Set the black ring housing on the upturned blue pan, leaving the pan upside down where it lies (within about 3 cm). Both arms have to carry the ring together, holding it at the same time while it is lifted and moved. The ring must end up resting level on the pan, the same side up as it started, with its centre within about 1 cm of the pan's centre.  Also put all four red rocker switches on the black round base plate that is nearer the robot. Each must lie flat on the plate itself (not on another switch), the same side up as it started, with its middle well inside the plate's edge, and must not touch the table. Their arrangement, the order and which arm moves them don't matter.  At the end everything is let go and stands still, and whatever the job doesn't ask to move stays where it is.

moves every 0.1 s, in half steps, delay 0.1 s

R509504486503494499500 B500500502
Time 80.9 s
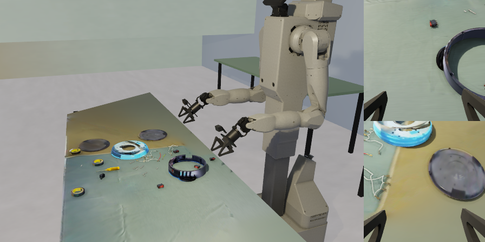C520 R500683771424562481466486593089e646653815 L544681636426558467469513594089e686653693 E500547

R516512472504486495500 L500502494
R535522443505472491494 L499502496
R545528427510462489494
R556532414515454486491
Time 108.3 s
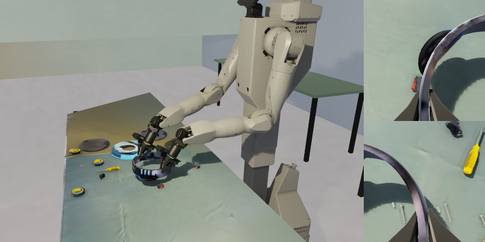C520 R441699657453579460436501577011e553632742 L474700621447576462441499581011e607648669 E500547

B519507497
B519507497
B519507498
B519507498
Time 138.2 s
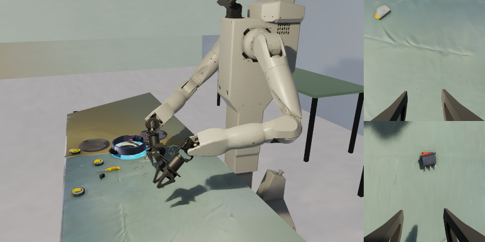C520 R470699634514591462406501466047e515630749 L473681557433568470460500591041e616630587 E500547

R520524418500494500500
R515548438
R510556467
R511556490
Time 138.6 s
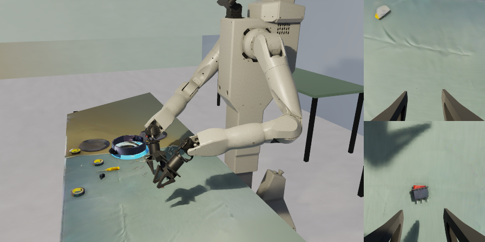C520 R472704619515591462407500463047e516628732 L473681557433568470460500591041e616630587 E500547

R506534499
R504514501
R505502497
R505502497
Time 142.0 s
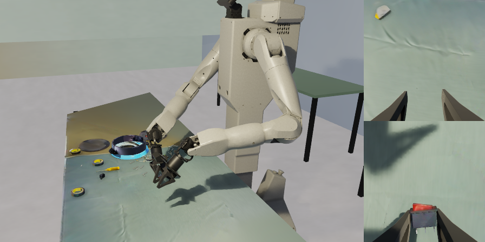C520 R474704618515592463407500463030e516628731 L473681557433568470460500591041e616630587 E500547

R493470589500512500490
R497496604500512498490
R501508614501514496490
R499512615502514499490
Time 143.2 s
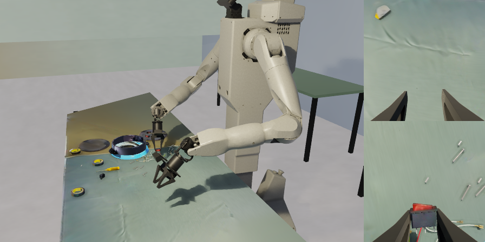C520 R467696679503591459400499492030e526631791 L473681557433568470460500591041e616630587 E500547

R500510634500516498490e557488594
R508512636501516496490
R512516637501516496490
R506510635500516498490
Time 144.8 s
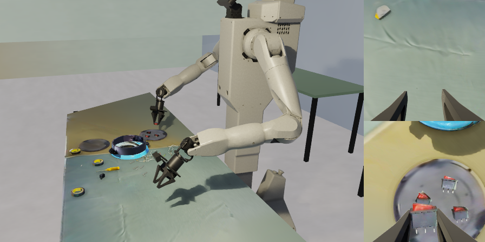C520 R457695784483591463408498539030e557601845 L473681557433568470460500591041e616630587 E500547

R518558562499504496490
R510568544
R509576515
R503574495
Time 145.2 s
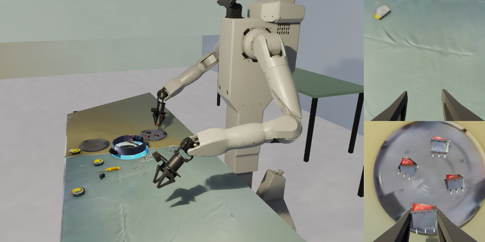C520 R459706799483592464409499541030e559602845 L473681557433568470460500591041e616630587 E500547

R499552485
R497534485
R498514493
R497504497
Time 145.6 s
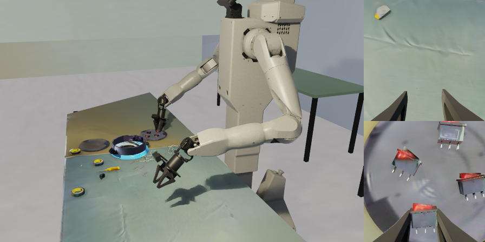C520 R459716797484591463409500541030e559609841 L473681557433568470460500591041e616630587 E500547

R499500494
R501500494
R503502495
R501502494
R501500496
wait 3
R500500500500500500516
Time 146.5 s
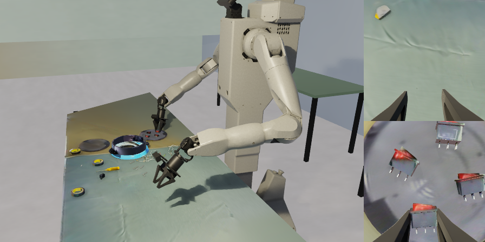C520 R459716797483591463409500541030e558609840 L473681557433568470460500591041e616630587 E500547

R500500500500500500516
R500498500500500500513
hold
R500480502
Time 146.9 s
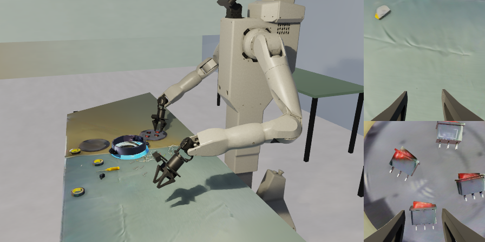C520 R459716797483591463409500541043e558609841 L473681557433568470460500591041e616630587 E500547

R500464500
R500440502491500504500
R501432504484502508500
R508438508481502510500
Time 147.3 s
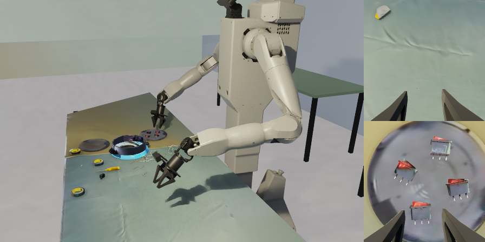C520 R457706797481589458409500542044e559604844 L473681557433568470460500591041e616630587 E500547

R513448505480502507500
R514454501477502509500
R513456499477502509500
R514456501479502509500
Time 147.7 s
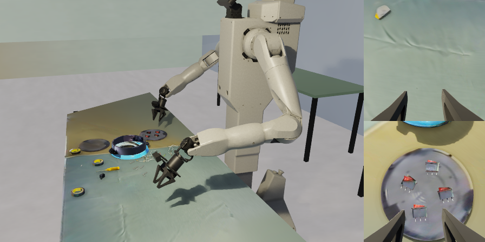C520 R457693797473579445410500544044e564597850 L473681557433568470460500591041e616630587 E500547

R512454503479502509500
R510452502477502511500
R510454500475502510500e531492508
R513466499480502507500e530500503
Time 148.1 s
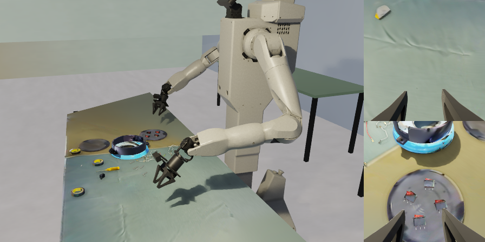C520 R456682797465566433411499545044e568592853 L473681557433568470460500591041e616630587 E500547

R513476499485504504500
R515494496492500500500
R511504497
R503502497
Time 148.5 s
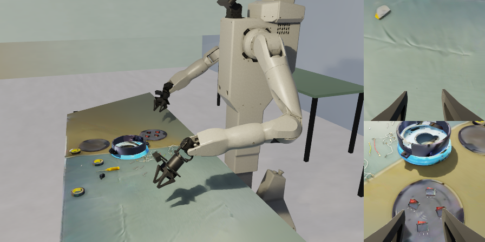C520 R458677797463559428411501546044e571591853 L473681557433568470460500591041e616630587 E500547

R497498497
R496498499
hold
hold
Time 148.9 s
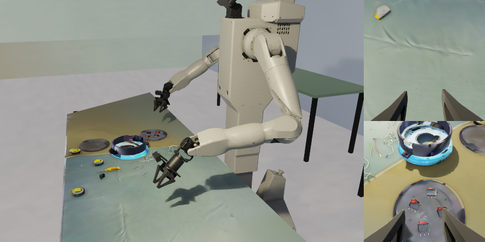C520 R458677797463558428411501546044e571591853 L473681557433568470460500591041e616630587 E500547

hold
hold
hold
hold
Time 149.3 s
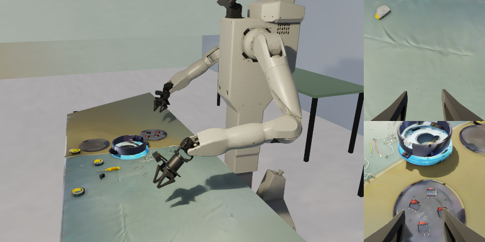C520 R458677797463558428411501546044e571591853 L473681557433568470460500591041e616630587 E500547

hold
hold
hold
hold
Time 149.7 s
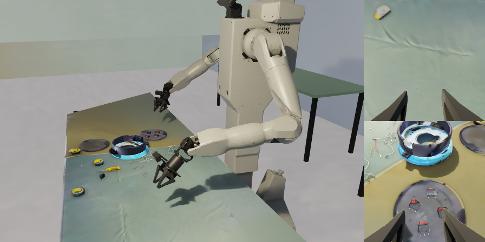C520 R458677797463558428411501546044e571591853 L473681557433568470460500591041e616630587 E500547

hold
hold
hold
hold
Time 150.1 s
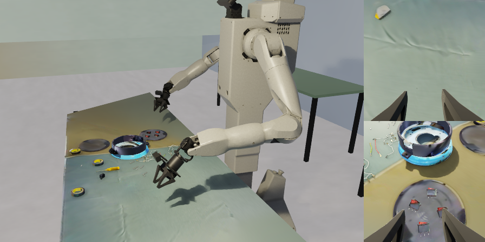C520 R458677797463558428411501546044e571591853 L473681557433568470460500591041e616630587 E500547

done
